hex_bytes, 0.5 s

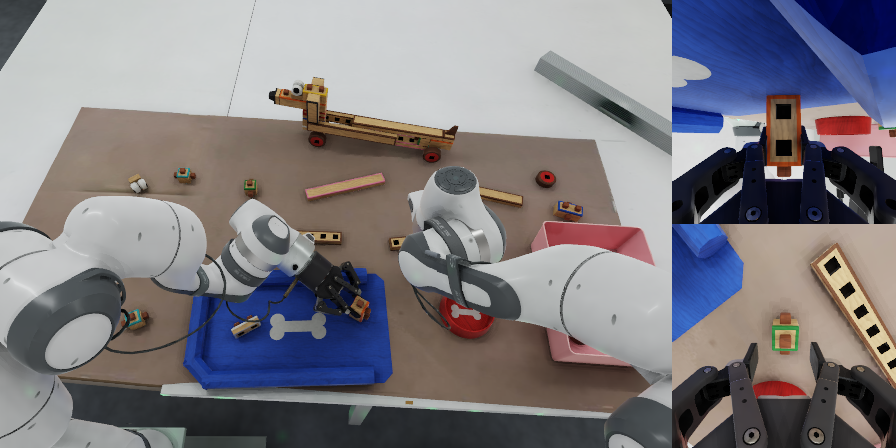R 213 912 430, 0 100 1, 54 0 84, 57. L 71 930 332, 75 49 -44, 51 -1 86, 32. Camera 975, 2 86 51, 100 -2 0

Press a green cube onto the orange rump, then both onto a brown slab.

8028028EE800800800595800800800800800800FFE
